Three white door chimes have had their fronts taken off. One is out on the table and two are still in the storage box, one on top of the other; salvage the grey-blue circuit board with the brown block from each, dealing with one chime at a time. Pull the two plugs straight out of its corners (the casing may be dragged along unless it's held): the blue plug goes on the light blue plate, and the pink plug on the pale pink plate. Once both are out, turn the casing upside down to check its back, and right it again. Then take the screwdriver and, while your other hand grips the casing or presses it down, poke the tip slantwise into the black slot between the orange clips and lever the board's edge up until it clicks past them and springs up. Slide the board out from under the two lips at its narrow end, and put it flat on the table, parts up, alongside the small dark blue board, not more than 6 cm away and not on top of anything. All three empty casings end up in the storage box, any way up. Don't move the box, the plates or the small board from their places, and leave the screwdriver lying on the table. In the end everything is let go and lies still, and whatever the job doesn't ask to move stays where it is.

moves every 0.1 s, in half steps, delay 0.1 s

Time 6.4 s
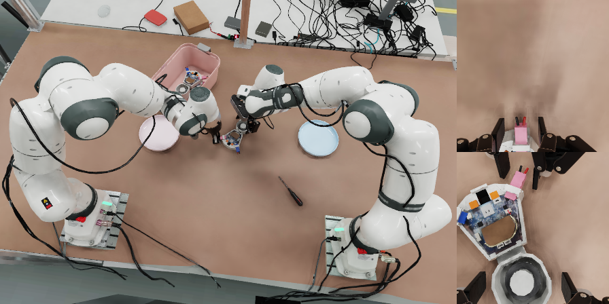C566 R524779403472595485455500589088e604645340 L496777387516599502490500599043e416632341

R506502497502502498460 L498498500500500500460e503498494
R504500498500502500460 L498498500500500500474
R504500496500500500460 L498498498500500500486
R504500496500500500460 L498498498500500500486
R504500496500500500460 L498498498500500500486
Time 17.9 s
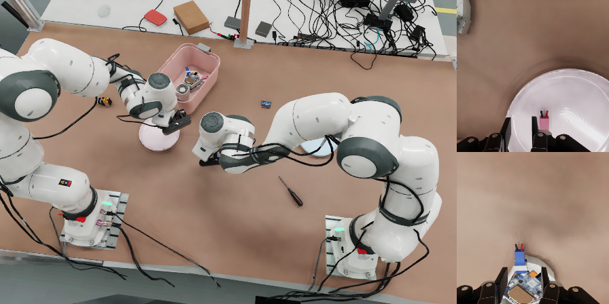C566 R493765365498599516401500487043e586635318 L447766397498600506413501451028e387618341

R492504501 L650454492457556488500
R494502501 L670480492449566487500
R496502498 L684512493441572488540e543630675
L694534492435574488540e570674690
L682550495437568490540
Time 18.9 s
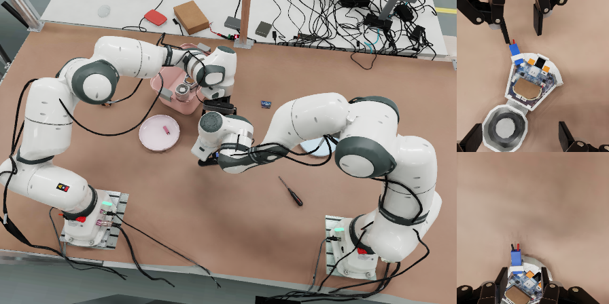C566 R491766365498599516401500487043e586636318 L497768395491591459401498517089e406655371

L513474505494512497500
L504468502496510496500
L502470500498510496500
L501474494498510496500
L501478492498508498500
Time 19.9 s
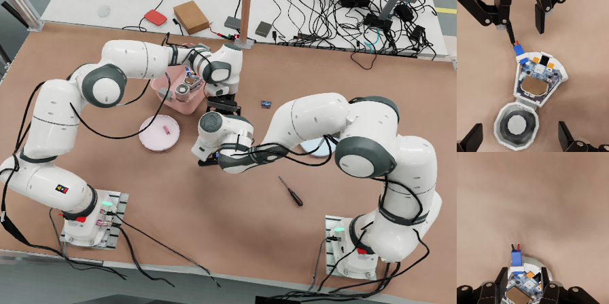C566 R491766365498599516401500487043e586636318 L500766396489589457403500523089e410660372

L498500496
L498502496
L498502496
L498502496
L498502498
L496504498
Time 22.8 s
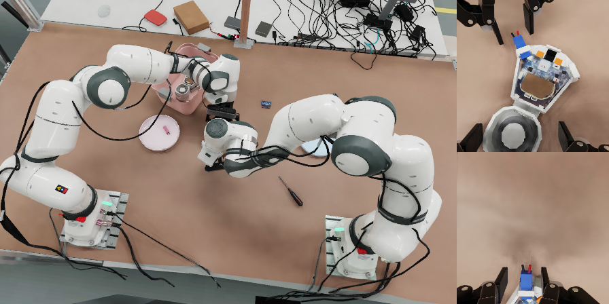C566 R496775363499599514402501482043e585638320 L500777393491589455402500520089e411663373

R496518504 L515514509
R500516500 L509510509
R500510500 L503506508
R500502500500502500460 L499500506502500500460
R500496500500500500460 L496496502500500500460
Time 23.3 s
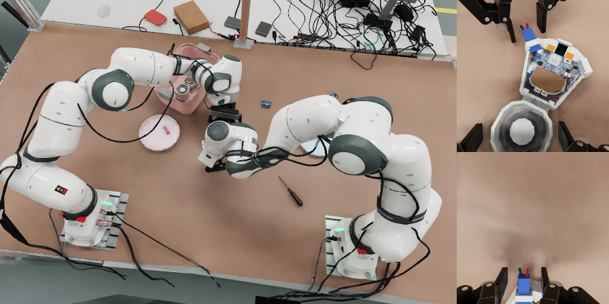C566 R496778363497599515402500482043e584640321 L503779394492589455402500517088e413666373

R500494502500500500460 L496494498500502500460
R500494502500500500474 L496494496500502500460
R500494502500500500486 L494494497500502500460
R500494502500500500486 L494494497500502500460
R500494500500500500486 L494494497500502500460
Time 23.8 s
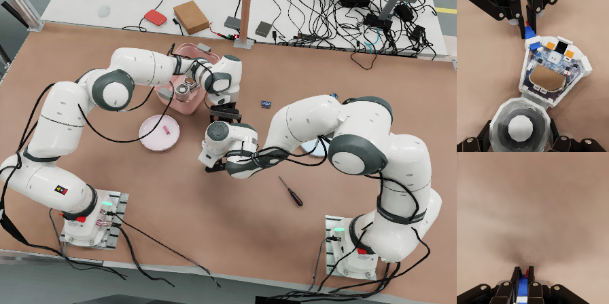C566 R496778363497599515402500482013e584640321 L503779395492589455402500517066e413667373

R500494500 L494494497
R500494500 L494494497
R500494500 L494494497
R500494500 L494494497
R500496500 L494496497
L494496497
R504498496 L496496496
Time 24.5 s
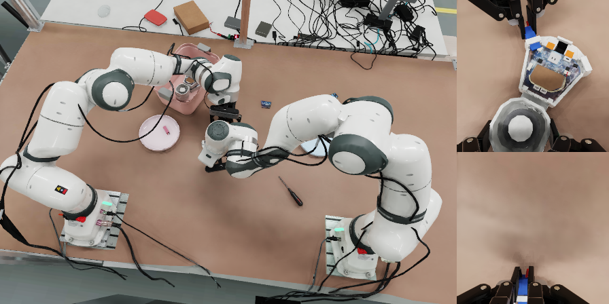C566 R495777363496599515402499482013e584640321 L503779395492589455402500518066e412667373

R505498491 L496498496
R508500481 L496498496
R511500471
R516500458
R521502448
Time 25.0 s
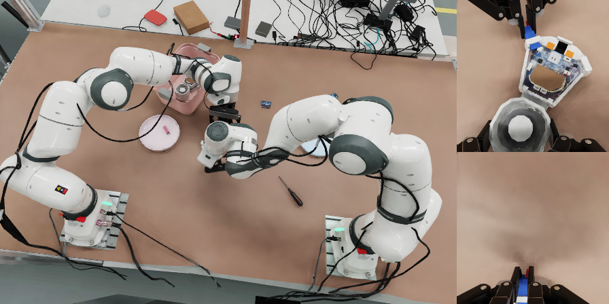C566 R495777362496599515402499482013e584639321 L502778394491589455402500518066e412666373

R523502444 L503500506
R523502442 L503500506
R522502452 L503500506
R519502464 L502502504
R516500476 L504502502
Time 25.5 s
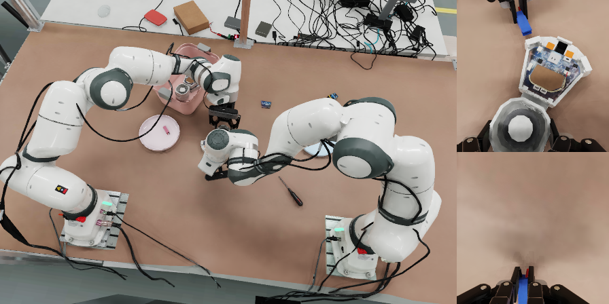C566 R496777354497599515402500482013e585637318 L501778394492589455402500518067e412666373

R513502485 L506502499
R511502489 L506502499
R509502491 L504502500
R509502491 L504502500
R509502491 L504502500
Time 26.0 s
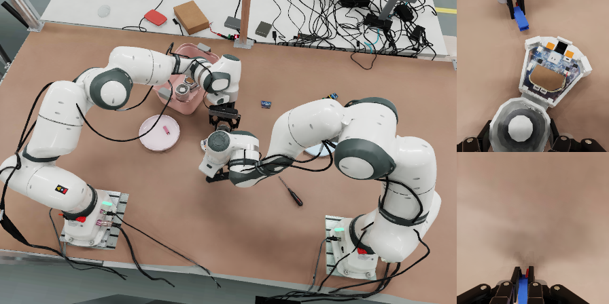C566 R497777353497599515402500482013e585636317 L502778394492589455402500518067e412666374

R509502493
R508500495
R504500500
hold
hold
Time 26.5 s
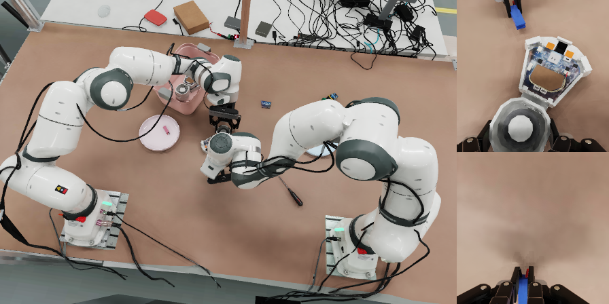C566 R498777352497599515402499482013e585636317 L502778394492589456402500518067e412666373

hold
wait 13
R500490500
R504480500500504500490
R526464504500520500490
R551450509500536500490
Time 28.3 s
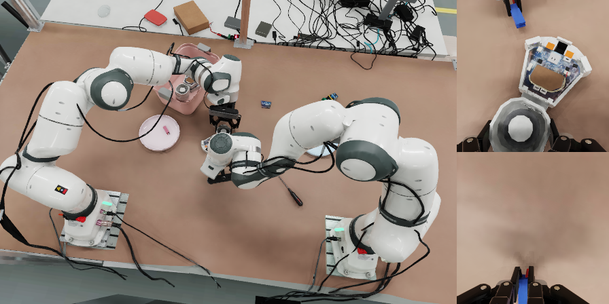C566 R498776352497599515401499483013e586635316 L502778395492589456402500518067e412666373

R598446521500564498490 L500488498
R641448529498586496490 L498476500
R676460538498604496490 L489446509505500508490
R695470542496616498490 L480416518509502513490
R701480543496622498490 L459376536523504528490
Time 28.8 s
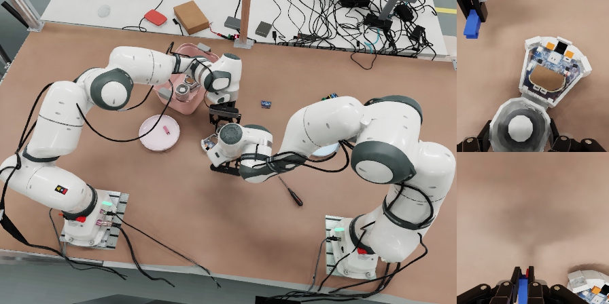C566 R514770359504599516404499529013e593628313 L502776395491589455402499518067e412665372

R701486541496626498490 L443346554534504539490
R697488540496626498490 L419330578551506555490
R690488536496626500490 L405328597562506564490
R686488535496626500490 L398330608569506570490
R684486535496626500490 L398338612573504571490
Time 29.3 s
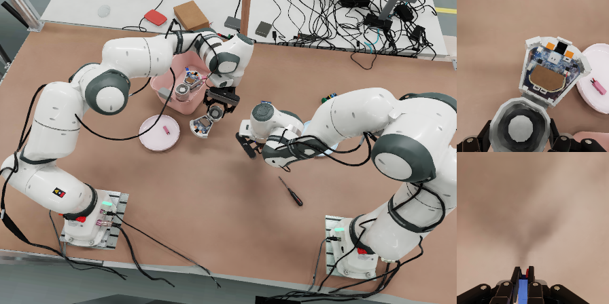C566 R550770372514599508456499590013e604622311 L490749405465590474407470521066e416655365

R682486533496626502490 L398344614575500571490
R678486533496628502490 L400348616577498569490
R676486534498628502490 L400348616581498567490
R674488534496626502490 L401344618582498565490
R668490534496624502490 L400340616584500562490
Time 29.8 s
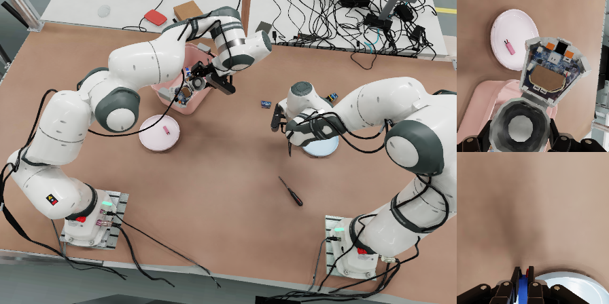C566 R581769382516599497528498596013e612619312 L473722423431572509428430505066e425653355

R662492535496624504490 L398334614586500562490
R640498531496610504490 L396330612588502560490
R617506529496598502490 L394328608590506560490
R576518521496570502490 L391328605590510560490
R544534516496550502490 L389328603592512560490
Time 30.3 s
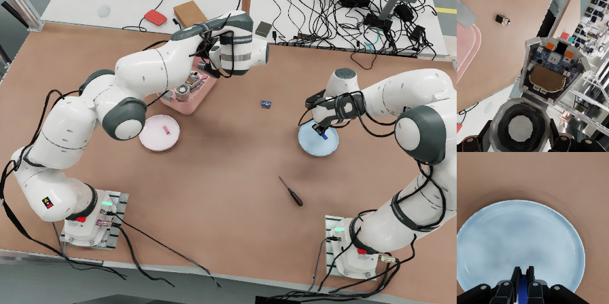C566 R615769390508599488589498546013e621619316 L455690445410523536462417459066e428652351

R515544511494528503490 L389328599592516560490
R499552510496516502490 L393328599590518560490
R493548513498508502490 L397332598590524560490
R493540511 L401336600588528558490
R491530511 L403342602586532556490
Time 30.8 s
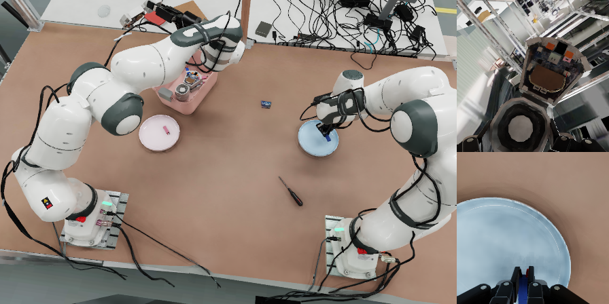C566 R620774391506599486595498531013e621622320 L436657463413467537487444418067e424649353

R489520509 L405346605582536557490
R489514509 L415362600571534552490
R489510509 L428382593563532548490
R489510509 L455418577548528540490
R489510509 L480444562537524531490
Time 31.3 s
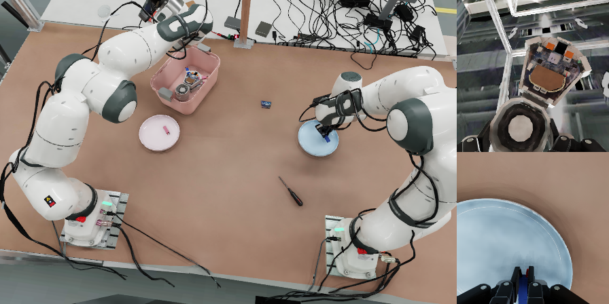C566 R621776391507599486595498531013e620623322 L417629478434428520485486402067e417649360

R489510509 L505474548522518522490
R493510507 L518492537511514515490
R497508506 L521500530505512512490
R500506504 L519502528503512512490
L513502527501510510490
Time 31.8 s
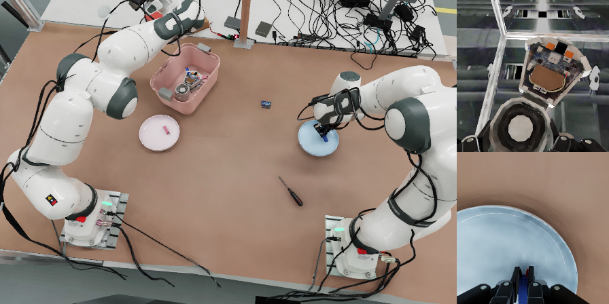C566 R619778392505599486596499529013e620624323 L414623481440421514482497402067e415653365

L509502527501510510490
R502496498 L504502526499508508490
R500496496 L500502520501506506490
R500496496 L497500512
R500496496 L499500506
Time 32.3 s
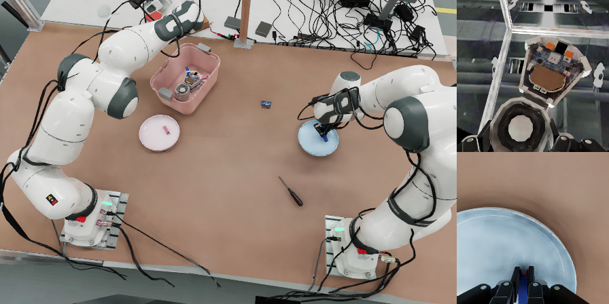C566 R619778392505599485595500530013e620624324 L416624484444419516477497403067e415654366

R500496496
R500496496
R500496496
R500496496
R500496496
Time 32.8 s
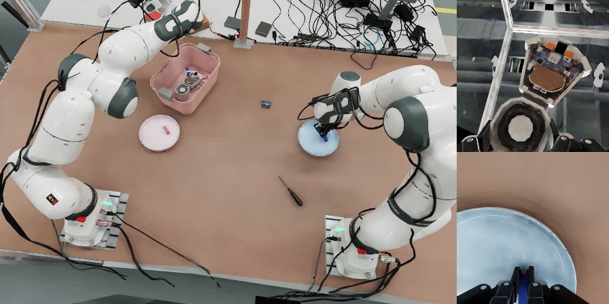C566 R619778392505599485595500530013e620624324 L416623485444419516477497403067e415655366

R500496496
R500496496
R500496496
R500496496
R500496496
R500496496
R500496496
R500496496
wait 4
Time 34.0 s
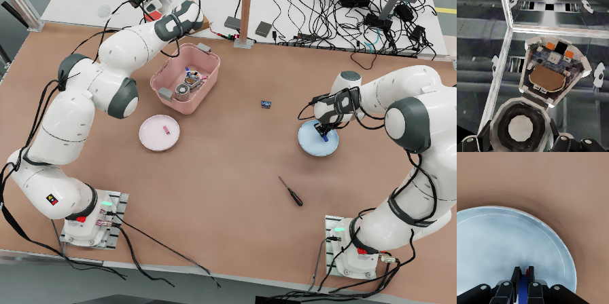C566 R619778392505599485595500530013e620624323 L416623485444419516477497403067e415655366

hold
hold
hold
hold
R500502502500500500514 L503512488498508496490
R500502502500500500514 L508524479497516492490
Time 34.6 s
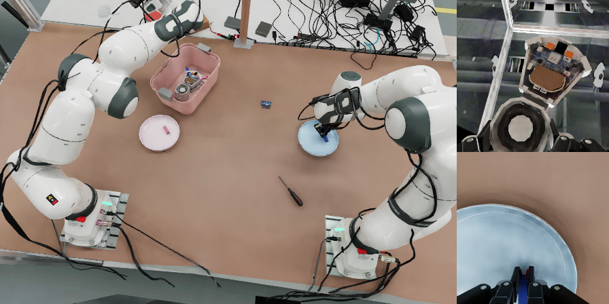C566 R619778392505599485595500530013e620624323 L416623485444419516477497403067e415655366

R500502502500500500514 L520552454496538480490
R500502502500500500507 L525574427497556470490
R500490502 L534598396496576454490
R500478502 L540614372495590444490
R491456487 L541624356494598434490
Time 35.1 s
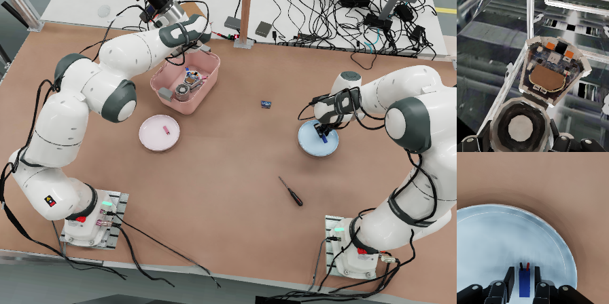C566 R619778392505599485595500530027e620624323 L422635480441425529456501410067e417649360

R483438469498496500500 L538626350493598430490
R464432435498492498500 L532628352493594422490
R451434404498490496500 L528628355494588414490
R433452370497488494500 L527628359495576406490
R423470347499486494500 L529628359495568400490
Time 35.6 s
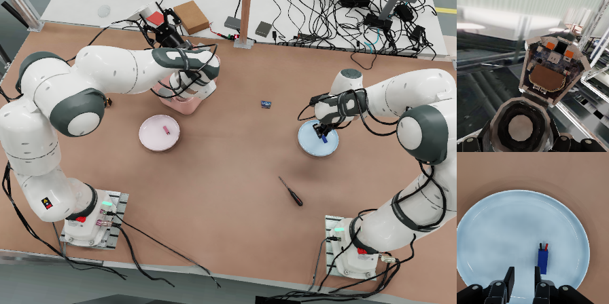C566 R613769384504599484594502534027e622618313 L436665455442458570418533452067e409626338

R416484335499486494500 L533626360494556394490
R416492335500486496500 L535624362492548390490
R417496341502484496522 L535622364489536388490
R419496347504484496522 L535618364487528385490
R417496349504486496521 L535618364485516383490
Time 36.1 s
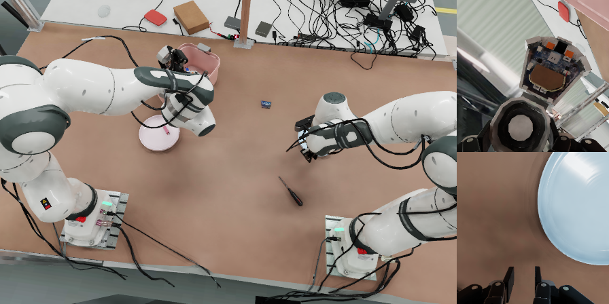C566 R596767354508598480590502544035e624612297 L448694431456500590445579473067e399616325

R414496351504486498508 L536616366483506383490
R419496365504488500500 L536616366479494383490
R424496379504490500500 L536616368475486384490
R443494411504494500500 L536616370471476388490
R456494438 L536614370468468391490
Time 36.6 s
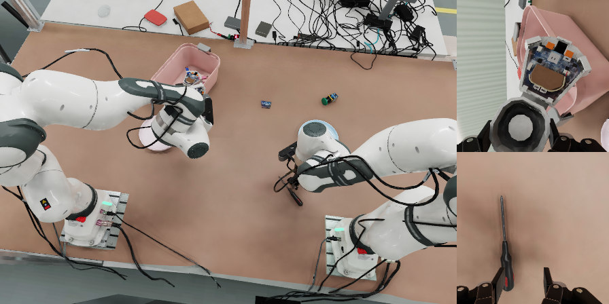C566 R582767328512597480585501553049e625610286 L458718409473538588503592461067e392613318

R473494470 L538614370464458395490
R485494491504504502500 L540614372460452397490
R490496501504504502500 L540616374457444404490
R492496503504504502500 L540622376453438408490
R492496505504504502500 L536626388452438420490
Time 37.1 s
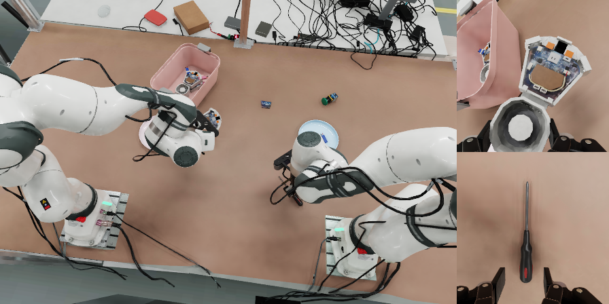C566 R578767320513597481583500555049e625610283 L471745382496574567571550450066e392613318

R492496503504504502500 L535630400451440430490
R492496503 L527624425461452449490
R494496501 L523618446468462461490
R496496498 L515598470480474476490
L517578488489482485490
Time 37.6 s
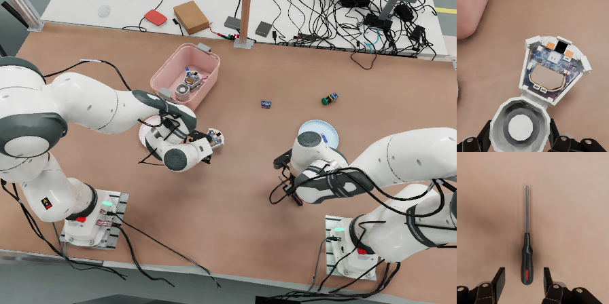C566 R577767320512598482584500554049e625610283 L475764366509588547594508467066e399616324

L518554502495488490490
L519536506497492492490
L517518506499494494490
L513508507499496494490
L511500505499496494490
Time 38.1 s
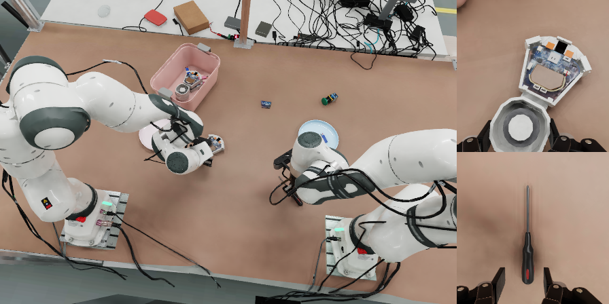C566 R577767320512598482584500554049e625610282 L476776364510590543596503472066e407621330

L509498505499496494490
L507500505499496494490
L507500505502496496490
L504500504
L504500502
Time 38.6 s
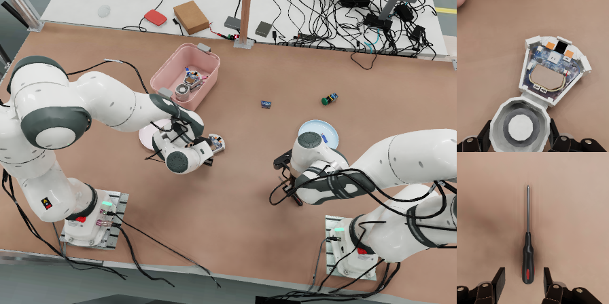C566 R577767320512598482584500554049e625610282 L477776364511589543596501473066e407622331

hold
hold
hold
hold
hold
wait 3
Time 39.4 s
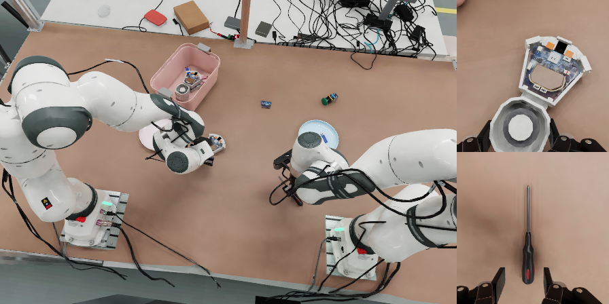C566 R577767320512598482584500554049e625610282 L477776364511589544596500474066e408622331

hold
R502508500 L500502500
R504514500 L500504500
R506526497 L500510500
R506538497 L500514498
R506552497 L500514498
R506562495498502500500 L502514498
R504564498 L502510500
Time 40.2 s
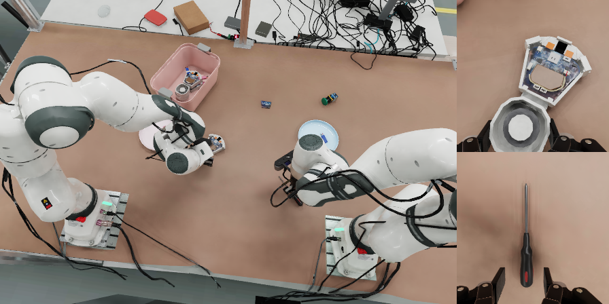C566 R577769320511598483584500554049e624610284 L477777364511589544596501473066e409623332

R502560498 L502506500
R500550500
R498538502
R496526504
R495518507
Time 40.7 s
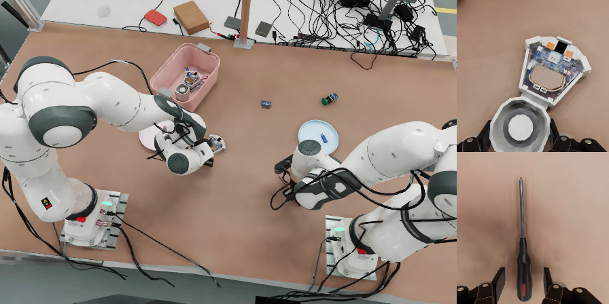C566 R579777319511598483585500552049e617612291 L477779364511589544596501474066e409623332

R493514507
R493512507
R493512507
R494512505
R498508504
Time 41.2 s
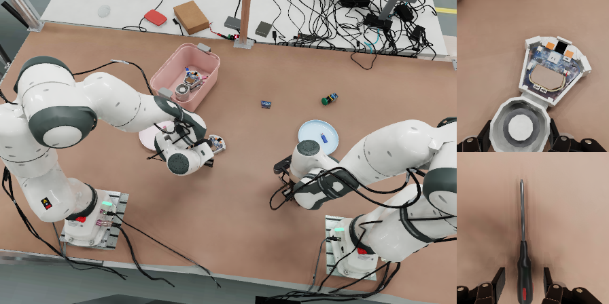C566 R578778319511598483585500552049e616612292 L478779364511589544596501474066e409623332

R500506502
R502500502500498500460
R502498502502500500460
R502496502502500500460
R504494502502500500467
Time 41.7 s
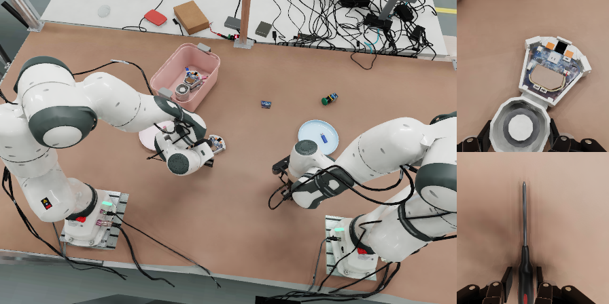C566 R577779319511598482585500553025e614613295 L478779364511589544596501474066e409623332

R504494502502500500481
R504494502502500500481
R504496502502500500481
R504496502
R504496500
R504496500
R504496500
R504496500
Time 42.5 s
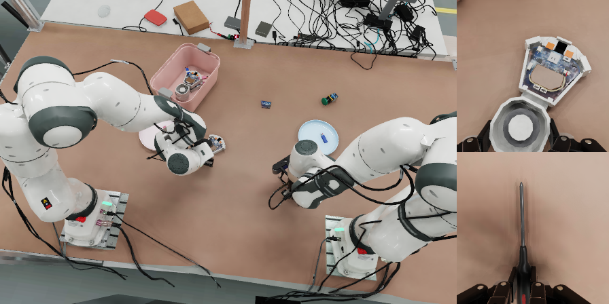C566 R577779320511598482584500554019e614613294 L477779364511589544596501474066e409623332

R504496500
R502486500
R502478500
R495464515500488500490
R491452529498478498490
